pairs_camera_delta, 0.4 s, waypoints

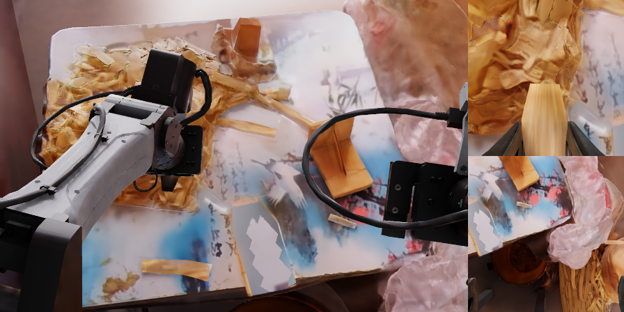R 212 54 576, 6 10 99, 99 14 -7, 98. L -91 1 857, 2 13 99, 100 4 -3, 32. Camera 818, 0 -56 -83

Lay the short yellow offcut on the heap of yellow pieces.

L: position x=-77 y=-60 z=+40 rotation rx=-0.4 ry=-1.7 rz=-2.3 grip=-6
